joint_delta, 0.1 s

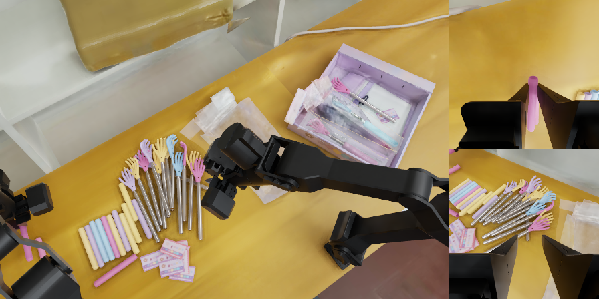R joints 31 67 41 -24 0 -1, 275 -68 120, 56 33 -76, 51 -86 1, 32. L joints 13 135 121 -78 0 24, 437 334 56, -5 0 -100, -19 -98 1, 9. Camera -25 108 917, 38 -25 -89, -56 -83 0

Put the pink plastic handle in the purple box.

R500500500500500500501 L500500500500500500491
